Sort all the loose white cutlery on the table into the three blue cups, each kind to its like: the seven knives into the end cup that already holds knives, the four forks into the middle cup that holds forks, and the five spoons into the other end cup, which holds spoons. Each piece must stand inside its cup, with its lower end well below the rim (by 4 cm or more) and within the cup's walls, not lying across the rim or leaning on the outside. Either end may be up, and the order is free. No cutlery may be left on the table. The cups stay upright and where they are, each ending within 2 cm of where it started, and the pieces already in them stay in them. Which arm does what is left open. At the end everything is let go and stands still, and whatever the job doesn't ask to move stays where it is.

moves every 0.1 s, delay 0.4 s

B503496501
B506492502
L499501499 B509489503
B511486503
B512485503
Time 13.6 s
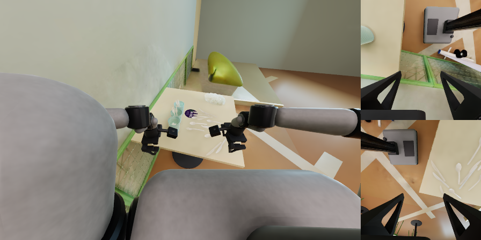C546 R558617320499600498499502600089e615529269 L470617316501600495501495400089e415529267

B513485503
B513485503
B513485503
B513485503
B512485504
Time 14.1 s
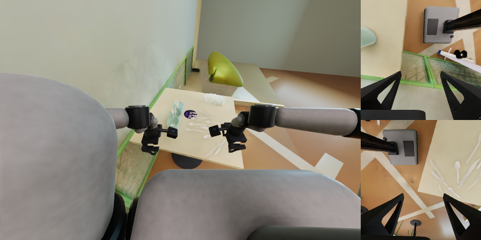C547 R560618321499600498499502600089e617530270 L472618317501600495501495400089e417530268

B512485504
B512485503
B513485503
B513485503
B513485503
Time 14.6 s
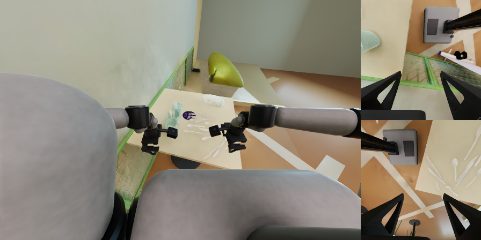C546 R560615322499600498500502600089e616528270 L472616319501600495500495400089e416527271

B512485504
B512485504
B512486503
B513486503
B513486503
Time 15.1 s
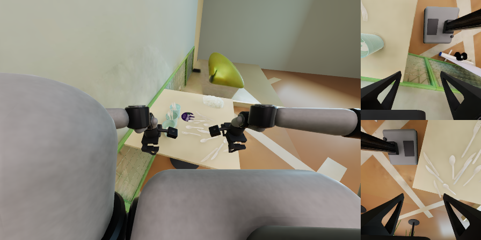C546 R560617321499600498499502600089e616530270 L472618318501600495501495400089e416529269

B513485504
B512485504
B512485503
B512485503
B513485503
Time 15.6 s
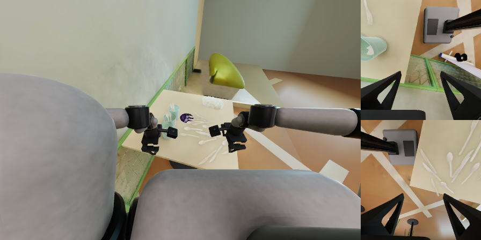C546 R560617322499600498499502600089e616529271 L472617318501600495501495400089e416529269

B513485504
B513485504
B512485503
B512485503
B512485503
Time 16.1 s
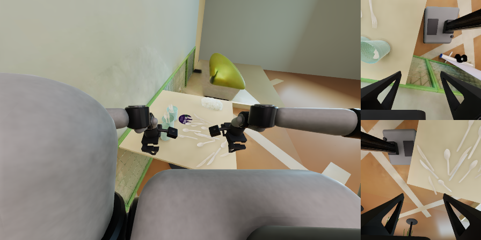C547 R559619320499600498498502600089e616531269 L471619316501600495502495400089e416531266

B512485503
B513485504
B513485504
B513485503
B513485503
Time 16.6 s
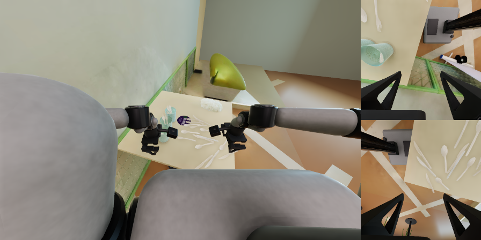C547 R560615321499600498499502600089e617528270 L472616318501600495501495400089e416528268

B512485503
B512485503
B512485504
B512485504
B513485503
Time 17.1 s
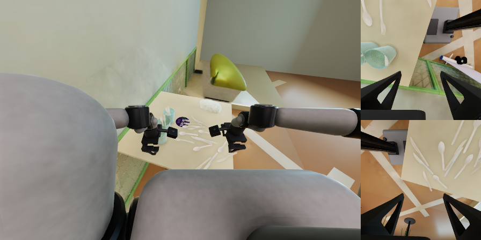C546 R558617322499600498499502600089e614529271 L470617319501600495501495400089e414529270

B513485503
B513485503
B513485504
B512485504
B512485503
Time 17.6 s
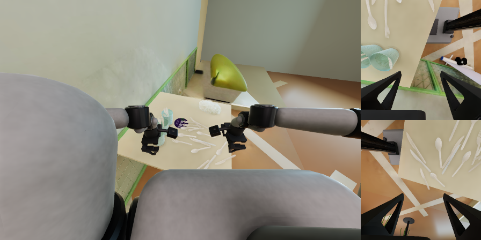C546 R559616322499600498500502600089e615528270 L471616319501600495500495400089e414528270

B512485503
B512485503
B513485503
B513485504
B513485504
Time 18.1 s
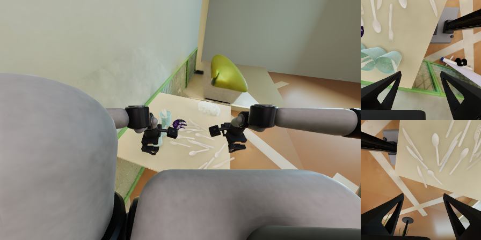C546 R562612319499600498499502600089e618525268 L474613315501600495501495400089e418525266

B512485504
B512485503
B512485503
B512485503
B513485503
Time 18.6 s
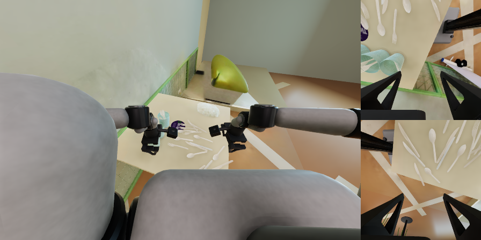C546 R560615320499600498499502600089e616528269 L472616316501600495501495400089e416528267

B513485504
B513485504
B513485504
B512485503
B512485503
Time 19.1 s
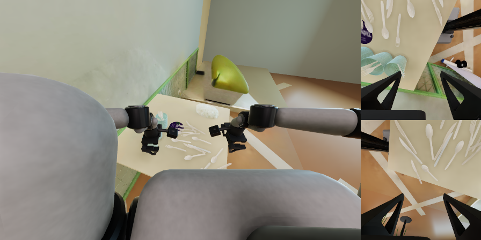C546 R561619323499600498498502600089e618531272 L473619319501600495502495400089e418531269

B512485503
B512485503
B513485504
B513485504
B513485503
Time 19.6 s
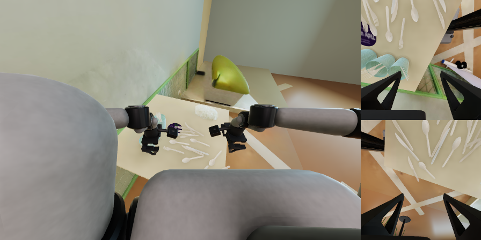C547 R563618318499600498500502600089e618530267 L475618316501600495500495400089e418530268

B512485503
B512485503
B512485503
B512485504
B513485504
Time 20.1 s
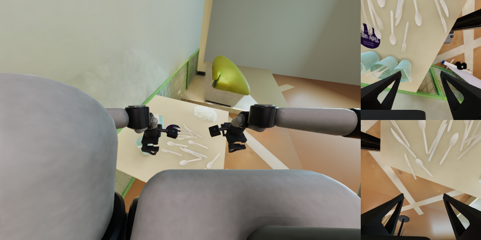C546 R558617321499600498498502600089e615529270 L470617317501600495502495400089e414529268

B513485503
B513485503
B513485503
B512485503
B512485504
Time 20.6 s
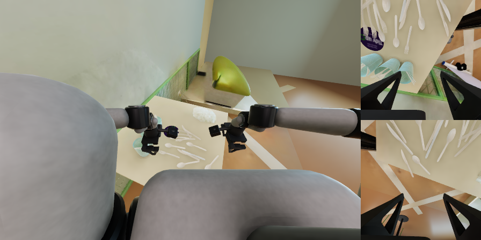C546 R556614324499600498498502600089e612526273 L468614320501600495502495400089e412526271

B512485504
B512485504
B512485503
B513485503
B513485503
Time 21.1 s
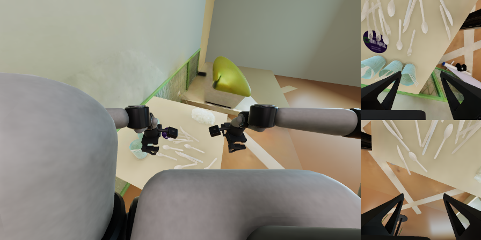C546 R555616318499600498498502600089e612528268 L467616314501600495502495400089e412528265

B513485504
B512485504
B512485503
B512485503
B512485503
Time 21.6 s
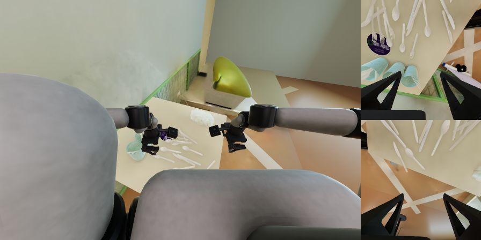C546 R556619322499600498498502600089e613532272 L468620318501600495502495400089e413531268

B513485503
B513485504
B513485504
B509489502
B506493501
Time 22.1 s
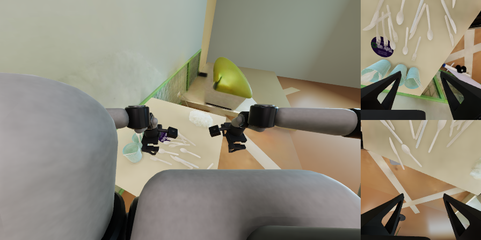C546 R560614321499600498499502600089e616526270 L472615318501600495501495400089e416526269

hold
hold
hold
hold
L510508505500503496460
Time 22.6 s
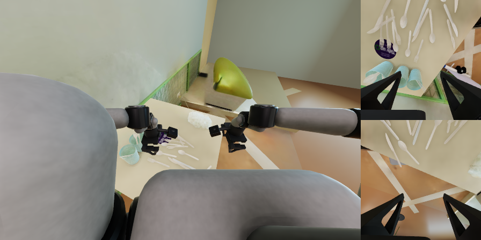C546 R559616321499600498500502600089e616529269 L471617318501600495500495400089e415529269

L521515511499505492460
L534528516498509486473
L542536519498511482493
L543547517497512480500e511541521
L544551517496513479500e515546521
L540553517497513479500
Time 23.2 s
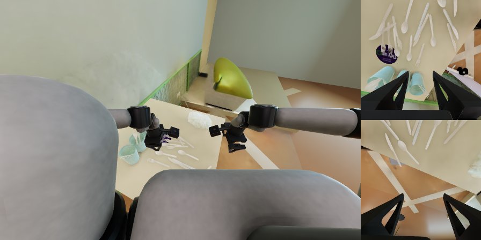C546 R559616321499600498500502600089e616529269 L476621321508600494495495400050e416533272

L539555515497513479500
L531552507496511483500
L527546503497509486500
L521531502498506491500
L515521502499503496500
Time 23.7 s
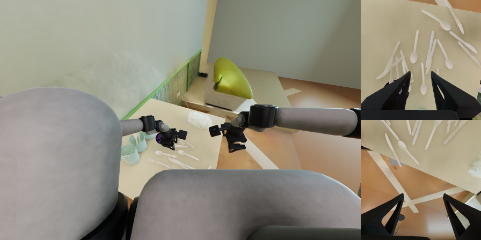C546 R559616321499600498500502600089e616529269 L494641331537592487473497404046e421552281

L509509501
L504502502
hold
hold
hold
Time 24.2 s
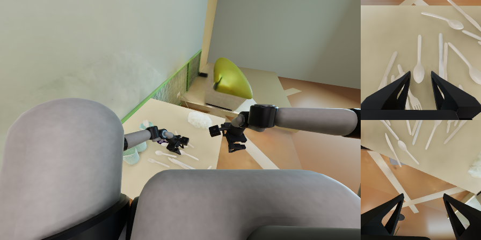C546 R559616321499600498500502600089e616529269 L505662334552582477460500408046e433572284

hold
hold
hold
hold
L500502500
L500504500
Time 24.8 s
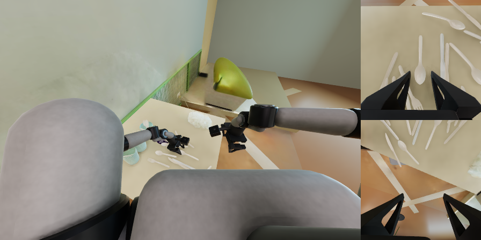C546 R559616321499600498500502600089e616529269 L506662335552582477460500408046e433573285

L500505500
L501505500
L502506499
L501506499
L501506499
L501506499
L501504500
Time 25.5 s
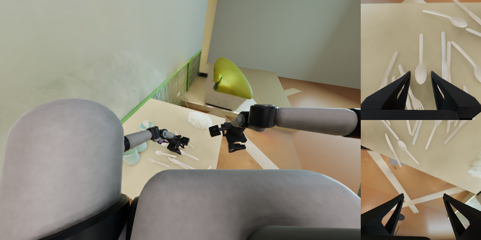C546 R559616321499600498500502600089e616529269 L505664335552582477460500409046e434574285

L501504500
L500505500
L501506499
L501506499
L502505500
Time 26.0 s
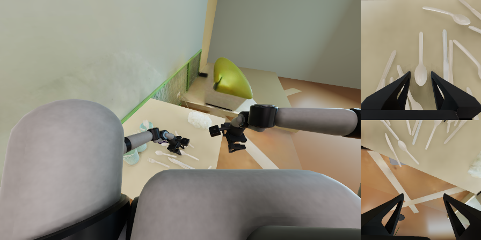C546 R559616321499600498500502600089e616529269 L505666336552582477459500409046e436576285

L501505500500501499500
L501505499
L501506499
L501505498
L501505499
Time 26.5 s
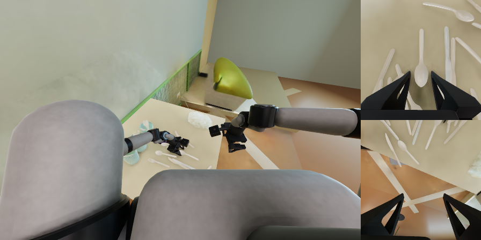C546 R559616321499600498500502600089e616529269 L505669336552582477459500409046e437577285

L500500500
L500500500
hold
hold
L500501500500500500477
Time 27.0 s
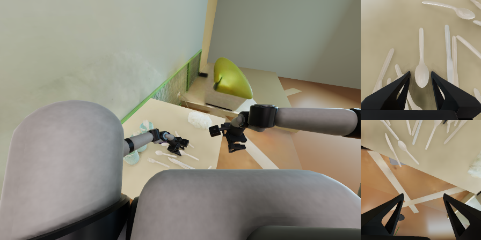C546 R559616321499600498500502600089e616529269 L505670336553582476458501409047e438578286

L500501500500500500477
L500500500500500500489
L499499500501499500495
L499499499500500500495
L499499500500500500495
L499500499500500500505
